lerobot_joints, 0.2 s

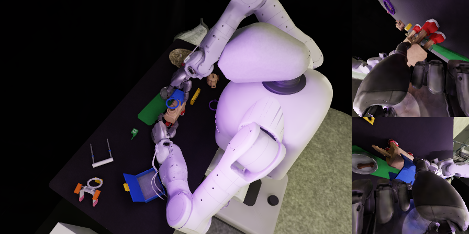R joints 128 -16 -57 110 -38 -15 -23, 391 -27 143, -21 18 -96, -98 -5 20, 65, tips -57 -58 202, -57 -140 202, -26 -77 96, -5 -81 91, 14 -87 80. L joints 32 -54 22 96 -82 -24 12, 380 82 73, 7 -87 -49, 100 8 0, 55, tips -48 64 200, -49 131 199, -22 72 103, -2 75 100, 16 82 87. Camera 62 534 1045, 27 -43 -86, -85 -53 0
{"right_j1.pos": 128.2, "right_j2.pos": -16.5, "right_j3.pos": -56.6, "right_j4.pos": 109.7, "right_j5.pos": -37.9, "right_j6.pos": -15.1, "right_j7.pos": -22.9, "right_grip.pos": 69, "right_thumb_x.pos": -56.6, "right_thumb_y.pos": -58.0, "right_thumb_z.pos": 201.9, "right_index_x.pos": -57.0, "right_index_y.pos": -140.4, "right_index_z.pos": 201.8, "right_middle_x.pos": -25.5, "right_middle_y.pos": -76.7, "right_middle_z.pos": 96.1, "right_ring_x.pos": -5.2, "right_ring_y.pos": -81.3, "right_ring_z.pos": 91.4, "right_little_x.pos": 14.0, "right_little_y.pos": -86.7, "right_little_z.pos": 80.5, "left_j1.pos": 31.7, "left_j2.pos": -54.3, "left_j3.pos": 22.1, "left_j4.pos": 95.6, "left_j5.pos": -82.3, "left_j6.pos": -24.0, "left_j7.pos": 12.5, "left_grip.pos": 59, "left_thumb_x.pos": -48.1, "left_thumb_y.pos": 63.8, "left_thumb_z.pos": 199.6, "left_index_x.pos": -48.6, "left_index_y.pos": 131.4, "left_index_z.pos": 199.2, "left_middle_x.pos": -21.9, "left_middle_y.pos": 71.8, "left_middle_z.pos": 102.9, "left_ring_x.pos": -2.0, "left_ring_y.pos": 75.2, "left_ring_z.pos": 100.0, "left_little_x.pos": 16.0, "left_little_y.pos": 82.4, "left_little_z.pos": 87.5}

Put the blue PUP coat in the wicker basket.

{"right_j1.pos": 130.4, "right_j2.pos": -22.0, "right_j3.pos": -60.0, "right_j4.pos": 112.7, "right_j5.pos": -37.9, "right_j6.pos": -18.6, "right_j7.pos": -24.3, "right_grip.pos": 50, "right_thumb_x.pos": -56.6, "right_thumb_y.pos": -58.0, "right_thumb_z.pos": 201.9, "right_index_x.pos": -57.0, "right_index_y.pos": -140.4, "right_index_z.pos": 201.8, "right_middle_x.pos": -25.6, "right_middle_y.pos": -76.7, "right_middle_z.pos": 96.0, "right_ring_x.pos": -5.2, "right_ring_y.pos": -81.2, "right_ring_z.pos": 91.5, "right_little_x.pos": 14.0, "right_little_y.pos": -86.7, "right_little_z.pos": 80.5, "left_j1.pos": 31.7, "left_j2.pos": -54.3, "left_j3.pos": 22.1, "left_j4.pos": 95.6, "left_j5.pos": -82.3, "left_j6.pos": -24.0, "left_j7.pos": 12.5, "left_grip.pos": 42, "left_thumb_x.pos": -48.1, "left_thumb_y.pos": 63.2, "left_thumb_z.pos": 199.6, "left_index_x.pos": -48.5, "left_index_y.pos": 131.0, "left_index_z.pos": 199.2, "left_middle_x.pos": -21.9, "left_middle_y.pos": 71.8, "left_middle_z.pos": 102.9, "left_ring_x.pos": -2.0, "left_ring_y.pos": 75.2, "left_ring_z.pos": 100.0, "left_little_x.pos": 16.0, "left_little_y.pos": 82.4, "left_little_z.pos": 87.4}
